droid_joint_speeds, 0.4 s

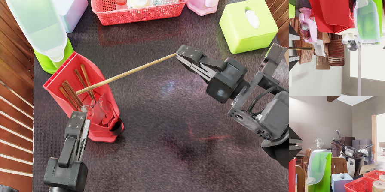R joints 21 -20 3 -130 -110 9 -11, 437 -158 326, 91 42 0, 0 0 -100, 4. L joints 19 38 -18 -134 114 -2 7, 400 88 325, 81 -59 0, 0 0 100, 29. Camera 179 69 888, 35 -18 -92, -46 -89 0

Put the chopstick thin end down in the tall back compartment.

[0.00, 0.00, 0.00, 0.00, 0.00, 0.00, 0.00, 1.00, -0.40, -0.11, -0.15, 0.24, 0.07, 0.10, 0.12, 0.72]
